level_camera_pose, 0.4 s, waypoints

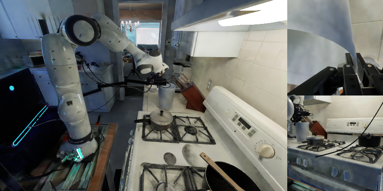R 129 385 904, 18 85 50, -97 6 25, 6. Camera 582, 0 46 89, 100 0 0
R532596476518585550403506525006

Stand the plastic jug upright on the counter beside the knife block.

R533599477518585550403506525000
